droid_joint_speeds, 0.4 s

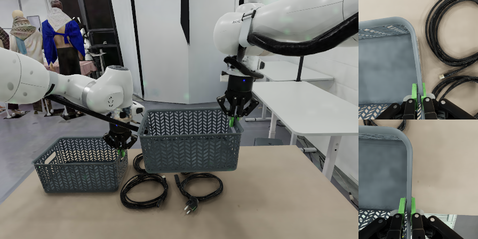R joints 15 4 0 -98 6 101 16, 554 -230 272, 0 9 -100, 0 -100 -9, 5. L joints -6 27 -20 -90 20 117 -31, 658 180 111, 11 10 -99, 0 -100 -10, 5. Camera -140 -63 569, 93 1 -37, 0 -100 -3

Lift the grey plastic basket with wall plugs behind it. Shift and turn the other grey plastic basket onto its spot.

[0.00, 0.00, 0.00, 0.00, 0.00, 0.00, 0.00, 1.00, 0.01, -0.01, 0.00, 0.00, -0.02, 0.00, 0.01, 0.45]
